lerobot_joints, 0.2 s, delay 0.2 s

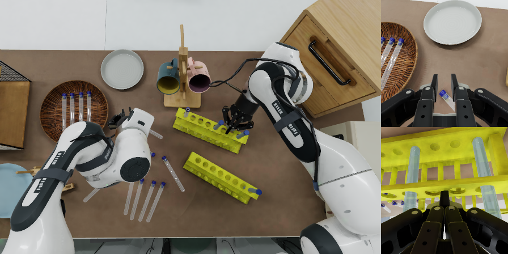R joints 7 47 6 -61 24 75 46, 578 -127 104, -58 37 -73, -54 -84 0, 0. L joints -23 11 5 -123 61 153 -82, 651 252 120, 59 28 -76, 29 -95 -13, 23. Camera 464 36 897, 16 -3 -99, -1 -100 2
{"right_j1.pos": 6.6, "right_j2.pos": 46.6, "right_j3.pos": 5.9, "right_j4.pos": -60.9, "right_j5.pos": 24.3, "right_j6.pos": 75.3, "right_j7.pos": 46.0, "right_grip.pos": 0, "left_j1.pos": -23.2, "left_j2.pos": 10.8, "left_j3.pos": 4.8, "left_j4.pos": -122.8, "left_j5.pos": 60.6, "left_j6.pos": 152.7, "left_j7.pos": -81.6, "left_grip.pos": 26}

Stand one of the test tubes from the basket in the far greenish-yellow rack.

{"right_j1.pos": 6.8, "right_j2.pos": 46.2, "right_j3.pos": 5.5, "right_j4.pos": -63.0, "right_j5.pos": 24.2, "right_j6.pos": 77.5, "right_j7.pos": 46.0, "right_grip.pos": 0, "left_j1.pos": -15.2, "left_j2.pos": 14.5, "left_j3.pos": 2.8, "left_j4.pos": -117.6, "left_j5.pos": 35.9, "left_j6.pos": 150.5, "left_j7.pos": -52.5, "left_grip.pos": 25}
